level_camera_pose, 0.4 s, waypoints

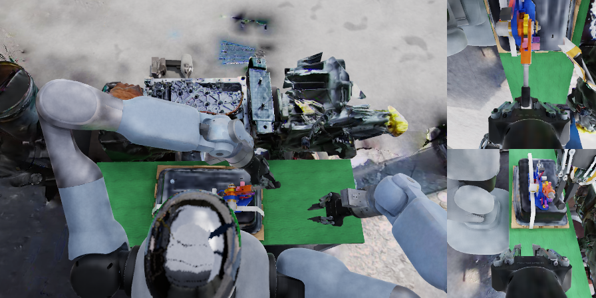R 273 1016 212, -45 89 4, 3 -4 100, 26. L 166 1004 301, 56 81 -18, 12 14 98, 20. Camera 1726, 1 92 38, 100 -1 0
R568754303455589504503496600026 L541751325556581482512514598020

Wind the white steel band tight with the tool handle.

L542751325556581482512514598045
